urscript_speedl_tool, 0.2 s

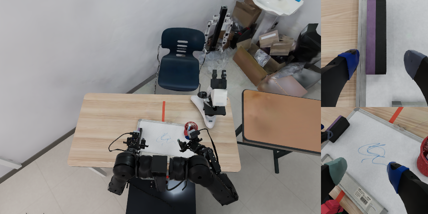R 131 1098 389, -55 55 62, 82 26 51, 52. L -155 1244 444, 12 69 72, 99 1 -17, 55. Camera 1316, 0 87 49, 100 0 0

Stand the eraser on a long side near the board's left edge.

speedl(in_tool([0.000, 0.000, 0.000, 0.00, 0.00, 0.00]), a=5) # right
rq_move(121) # right
speedl(in_tool([0.100, -0.014, -0.172, -0.20, 0.21, 0.15]), a=5) # left
rq_move(112) # left
